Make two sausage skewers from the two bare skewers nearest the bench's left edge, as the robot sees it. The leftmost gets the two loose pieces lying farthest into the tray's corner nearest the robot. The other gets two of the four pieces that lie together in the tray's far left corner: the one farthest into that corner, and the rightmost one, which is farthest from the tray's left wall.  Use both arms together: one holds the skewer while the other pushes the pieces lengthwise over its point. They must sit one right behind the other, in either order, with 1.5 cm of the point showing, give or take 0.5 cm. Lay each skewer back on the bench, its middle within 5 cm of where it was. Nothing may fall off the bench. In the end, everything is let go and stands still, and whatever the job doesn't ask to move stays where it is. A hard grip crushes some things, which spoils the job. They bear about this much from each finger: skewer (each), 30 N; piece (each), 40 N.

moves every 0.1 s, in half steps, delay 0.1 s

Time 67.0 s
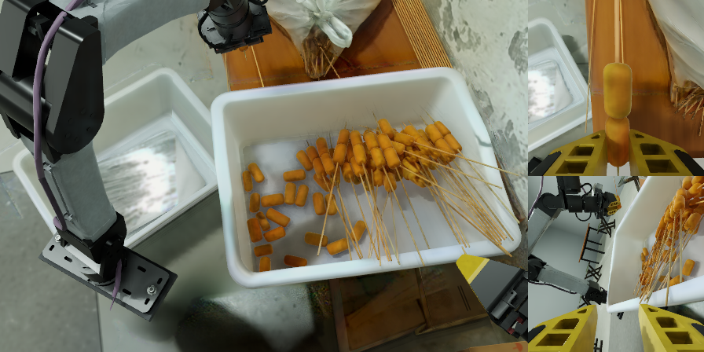C564 R558652296431517571539591515032 L489670395509593536596482522014

L530574504489502476500
L528576505489502476500
L525584504487502477500
L520568498489502483500
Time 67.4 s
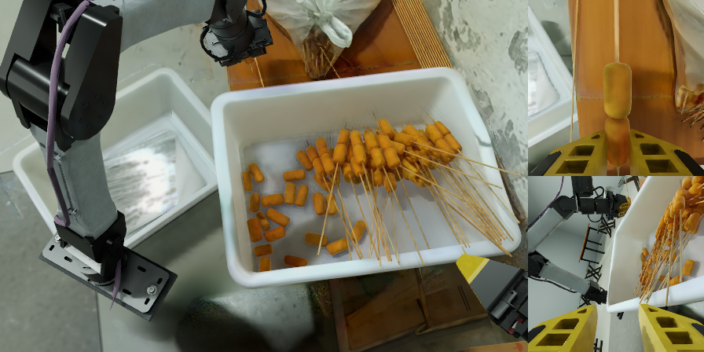C564 R558652296431517571539591515032 L491681396517594531594476523014

L519556496492502486500
L519546496498502488500
L516548496498502488500
L511550491495500491500
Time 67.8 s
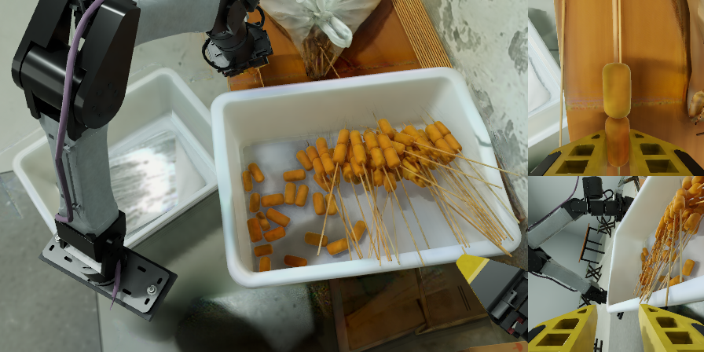C564 R558652296431517571539591515032 L492689397520594528593473523014

L510540492495500491500
L510532492496500493500
L510530492496500493500
L506532490496500493500
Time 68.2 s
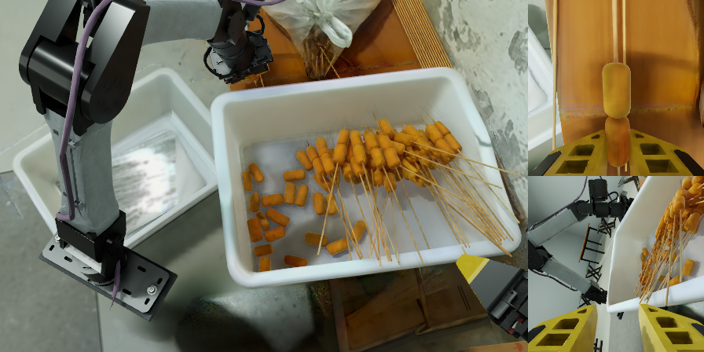C564 R558652296431517571539591515032 L493694397521593528593472523014

L505536488494500494500
L504532486494500494500
L505528488495500496500
L505526488495500496500
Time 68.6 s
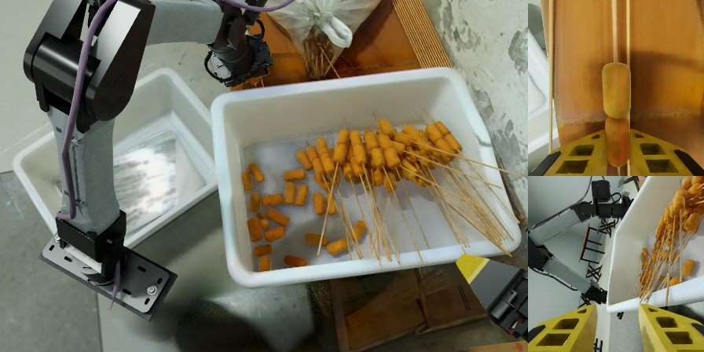C564 R558652296431517571539591515032 L493697397521593529593472523014

L505522488495500496500
L506522485494500494500
L505520484494500494500
L505518484494500494500
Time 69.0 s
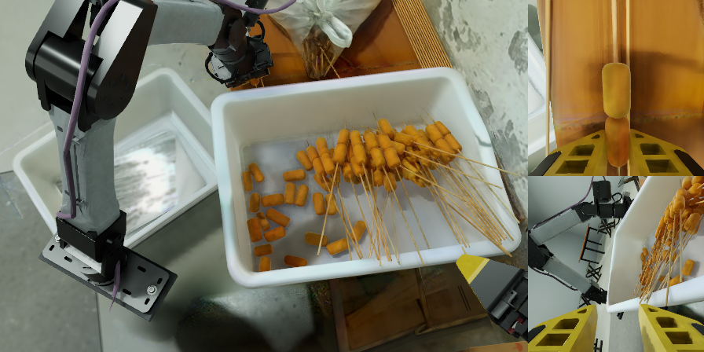C564 R558652296431517571539591515032 L493697398522593529593471523014

L505516484495500496500
L505516484494500497500
L504512486494500497500
L505508493
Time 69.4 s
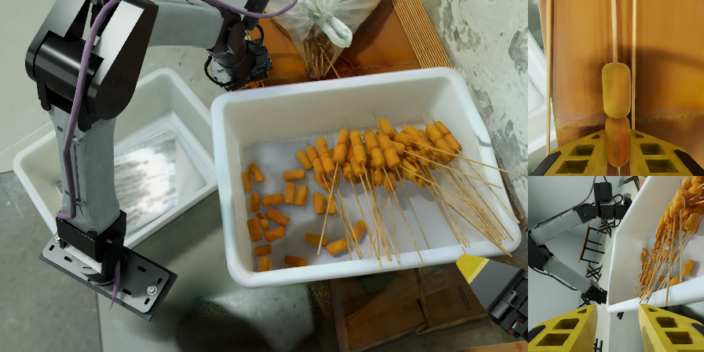C564 R558652296431517571539591515032 L493699397522593528593471524014

L503504494
L503504496
hold
hold
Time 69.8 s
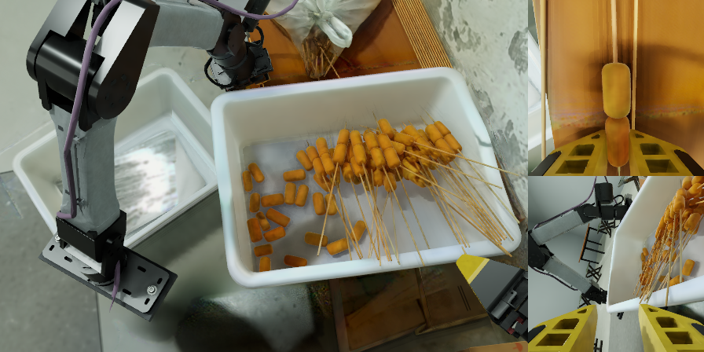C564 R558652296431517571539591515032 L493700396523594527592470524014

hold
hold
hold
R494502510 L498498501502500499514
R488506520 L498498501500500500509
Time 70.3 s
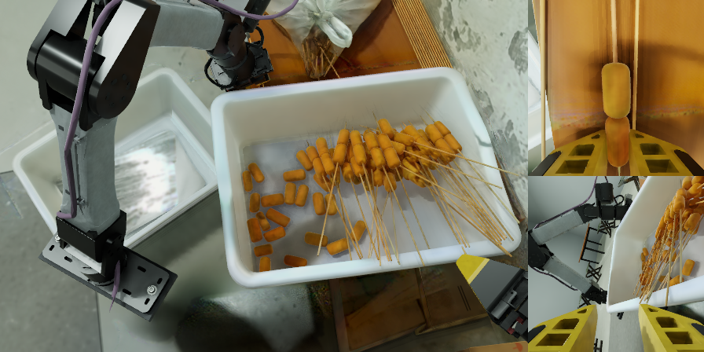C564 R558652296432517571539591515032 L493700396523594527592470524016

R480510534
R474518544
R479522544 L499494498
R487516542501508502500 L498488497
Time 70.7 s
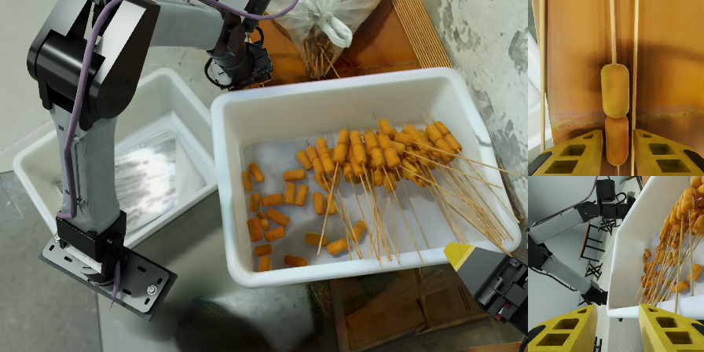C564 R555653300430518569538591516032 L493700396523594527592470524023

R496506530503508501500 L492474498499502503500
R500500516504506500500 L487460498
R501500506 L478442514494506510500
R499504503 L472424532492510514500
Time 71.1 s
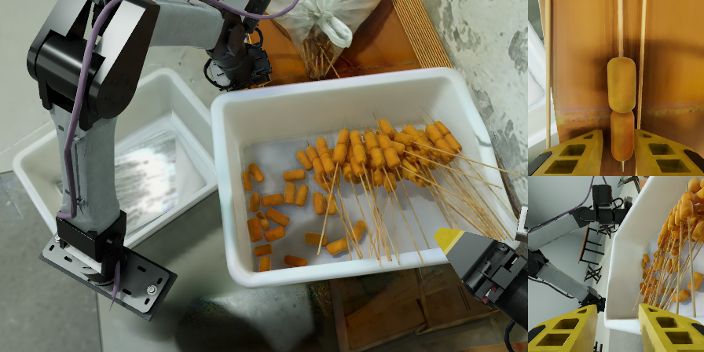C564 R554654305432517571539591515032 L492699394521595523593473525023

R497508499 L464420559488514520500
R497508499 L453442560479518528500
R496510497 L453484526474516528500
R499510498 L444510511469516531500
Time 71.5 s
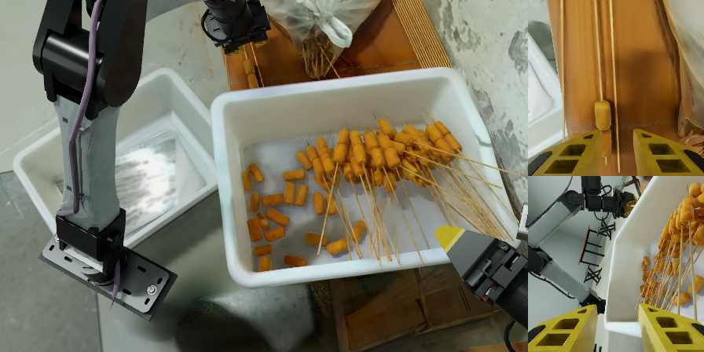C564 R554654305432517572539591515032 L491686408519595523595476521023

R499508498 L445514503467516532500
R500504500 L450506521473516529500
L454504524477514524500
L456506511478512522500
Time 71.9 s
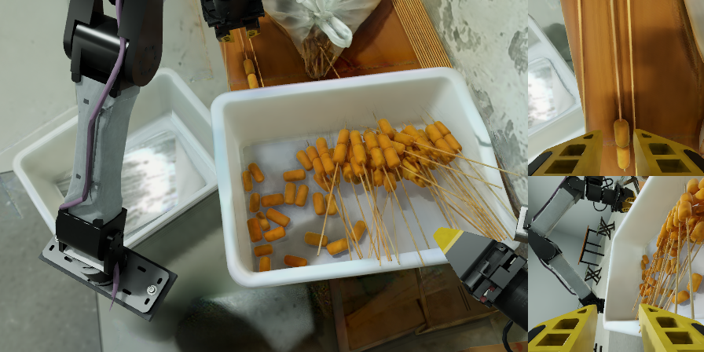C564 R554655305432517571538591514032 L486688414509599511598489517023

L460508502481512520500
L465508499482510517500
L469506497485508515500
L472502499489506513500
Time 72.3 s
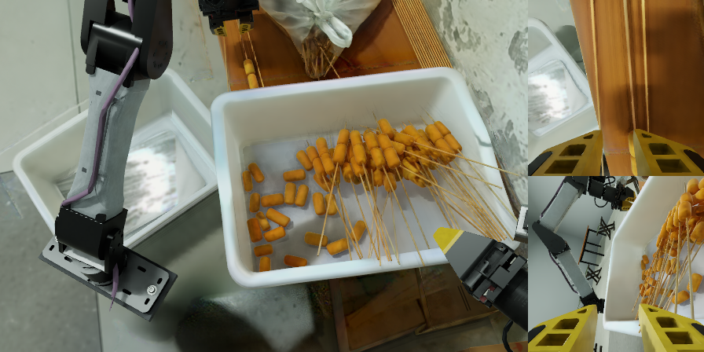C564 R554655305432517571538591514032 L483689418503600504599496513023

L473502501489506513500
L474502503489506513500
L473504506488506511500
L473504497490504510500
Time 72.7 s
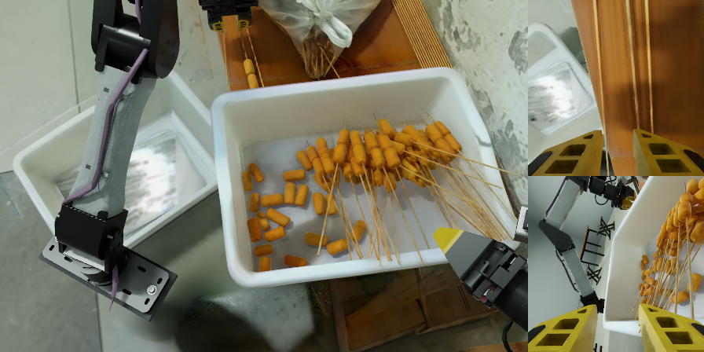C564 R554655305432517571538591514032 L482690420500600502599499511023

L475502491491502509500
L479500487493502508500
L483498489494502506500
L483498491494502506500
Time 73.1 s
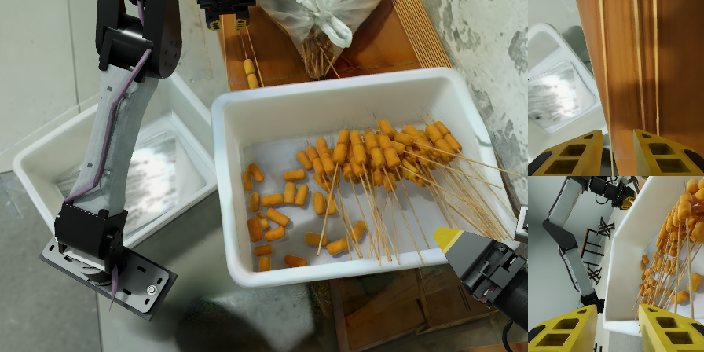C564 R554655305432517571538591514032 L481690420499600500599501511023

L483498491494502506500
L485498494496502505500
L490500499
L496502500
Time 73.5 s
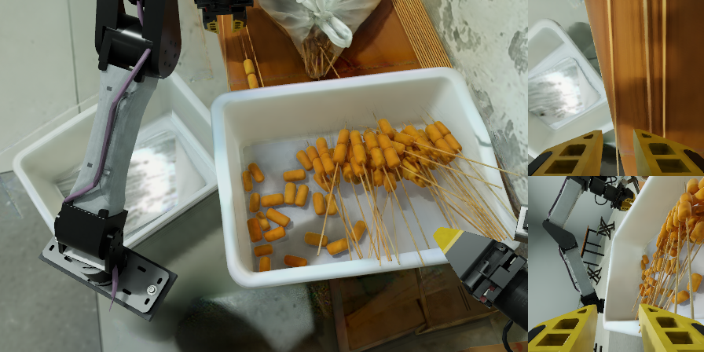C564 R554655305432517571538591514032 L479690419497600498599503510023

hold
hold
hold
hold
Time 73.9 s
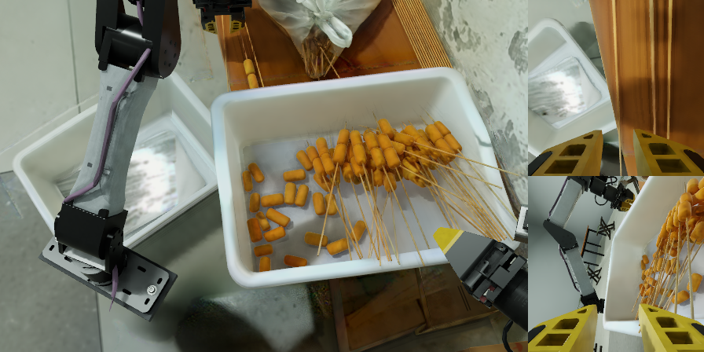C564 R554655305432517571538591514032 L479690419496600497599504509023

hold
L501506502500500500488
L501512502500500500488
L500522504500498500493
L499530507
